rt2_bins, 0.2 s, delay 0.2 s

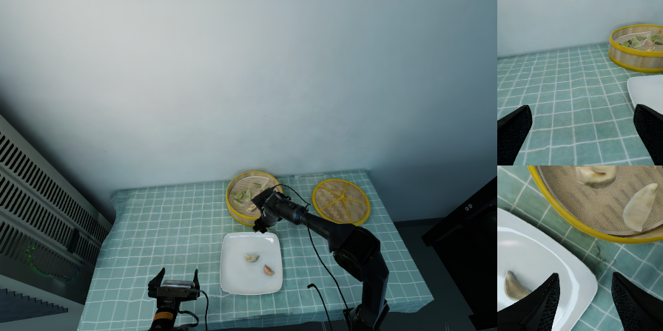R 337 -39 106, 20 7 -98, 51 -86 5, 50. L 172 272 152, 94 -10 -34, -14 -99 -9, 99. Camera -87 51 953, 65 -4 -75, -10 -99 -3

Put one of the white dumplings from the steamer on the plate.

0 141 126 127 126 126 123 126 128 128 128 128 128 128 0
